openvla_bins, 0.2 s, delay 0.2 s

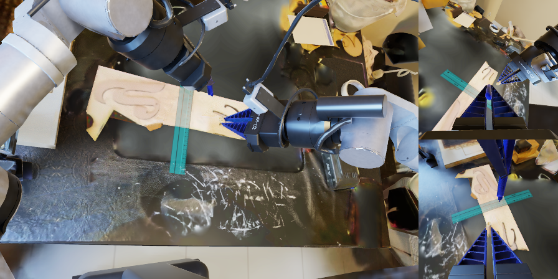R 38 -39 702, -81 -8 58, 37 -84 39, 11. L 0 -118 630, 52 16 84, 50 74 -45, 11. Camera 692, 35 -26 -90

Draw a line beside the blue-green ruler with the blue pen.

119 145 142 121 150 113 0 114 121 149 142 112 154 0
